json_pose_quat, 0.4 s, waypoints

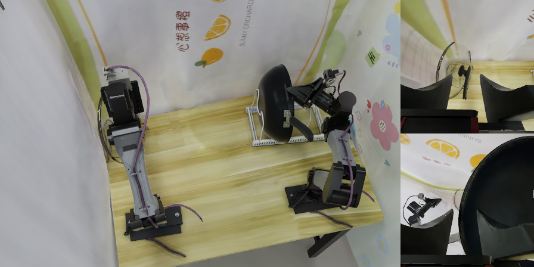R 281 -237 307, 74 66 11, 33 -22 -92, 45. L 258 331 421, 92 6 -39, 7 -100 1, 55. Camera -446 211 1362, 50 -8 -86, -17 -99 0
{"right": {"position": [0.281, -0.237, 0.307], "rotation": [0.607, -0.651, 0.151, -0.431], "gripper": 0.045}, "left": {"position": [0.258, 0.331, 0.421], "rotation": [0.015, -0.834, -0.030, -0.550], "gripper": 0.055}}

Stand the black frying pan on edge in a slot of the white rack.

{"right": {"position": [0.269, -0.254, 0.313], "rotation": [0.600, -0.655, 0.154, -0.432], "gripper": 0.050}, "left": {"position": [0.259, 0.331, 0.421], "rotation": [0.012, -0.835, -0.026, -0.550], "gripper": 0.056}}
